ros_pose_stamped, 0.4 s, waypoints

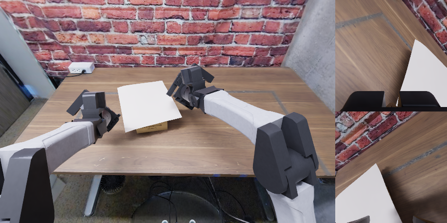R 577 18 126, 84 18 -52, -16 -82 -55, 74. L 478 269 99, 79 21 -58, 55 -65 52, 0. Camera 28 47 610, 70 1 -72, 1 -100 -1
right_pose: {position: {x: 0.5768, y: 0.0181, z: 0.1261}, orientation: {x: -0.846, y: 0.208, z: -0.442, w: 0.213}}
right_gripper: {position: 0.0739}
left_pose: {position: {x: 0.4784, y: 0.2688, z: 0.0986}, orientation: {x: 0.789, y: 0.406, z: 0.449, w: 0.100}}
left_gripper: {position: 0.0000}

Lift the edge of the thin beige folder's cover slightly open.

right_pose: {position: {x: 0.5759, y: 0.0215, z: 0.0874}, orientation: {x: -0.850, y: 0.213, z: -0.435, w: 0.206}}
left_pose: {position: {x: 0.4764, y: 0.2700, z: 0.0645}, orientation: {x: 0.789, y: 0.418, z: 0.442, w: 0.092}}
